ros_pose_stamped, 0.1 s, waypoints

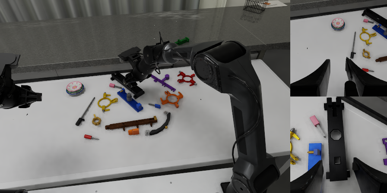R 454 -28 64, 40 29 -87, 59 -81 0, 46. L 238 264 225, 69 -4 -72, -12 -99 -6, 27. Camera -172 -31 582, 72 -4 -70, -9 -99 -4
right_pose: {position: {x: 0.4539, y: -0.0280, z: 0.0645}, orientation: {x: -0.919, y: -0.301, z: -0.241, w: 0.079}}
right_gripper: {position: 0.0461}
left_pose: {position: {x: 0.2384, y: 0.2644, z: 0.2251}, orientation: {x: -0.924, y: 0.068, z: -0.375, w: 0.004}}
left_gripper: {position: 0.0269}

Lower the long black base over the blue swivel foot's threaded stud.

right_pose: {position: {x: 0.4600, y: -0.0218, z: 0.0492}, orientation: {x: -0.917, y: -0.304, z: -0.245, w: 0.080}}
left_pose: {position: {x: 0.2386, y: 0.2640, z: 0.2251}, orientation: {x: -0.924, y: 0.067, z: -0.375, w: 0.003}}
left_gripper: {position: 0.0276}
